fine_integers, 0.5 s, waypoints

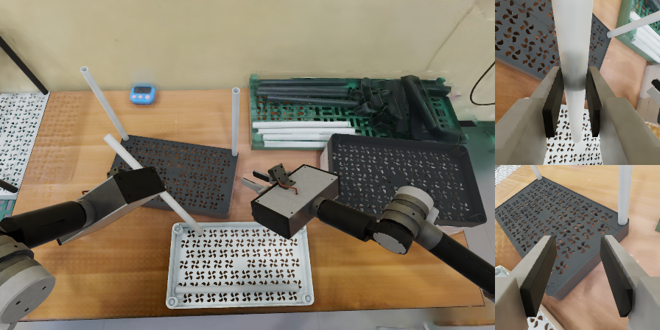R 537 24 139, 55 64 -53, 62 -75 -25, 27. L 498 211 179, 51 -37 -78, 25 -80 55, 13. Camera 287 68 718, 44 -5 -90, -2 -100 5
53726,2392,13927,-22777,-6461,-10903,2742,49786,21104,17900,25125,5344,6111,1322

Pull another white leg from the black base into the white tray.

60348,685,16454,-19583,-10057,-13373,4705,46704,12767,14570,23247,12690,1240,0
